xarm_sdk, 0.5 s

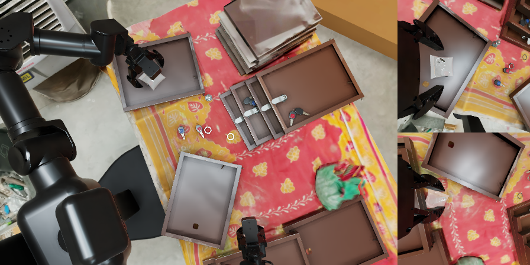R 374 -320 59, 19 15 -97, 92 -37 12, 48. L 346 396 39, 8 -27 -96, -96 -27 -1, 105. Camera 340 6 1229, 5 8 -100, 86 -51 0
right.set_servo_cartesian([373.8, -320.2, 59.4, 172.9, -12.2, 69.8])
right.set_gripper_position(391)
left.set_servo_cartesian([345.8, 396.1, 39.3, -179.7, -16.7, -74.6])
left.set_gripper_position(850)

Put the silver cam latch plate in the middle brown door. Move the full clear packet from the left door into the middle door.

right.set_servo_cartesian([376.4, -337.0, 36.4, 180.1, -0.1, 80.1])
right.set_gripper_position(290)
left.set_servo_cartesian([346.9, 397.8, 38.3, -180.4, -15.9, -75.2])
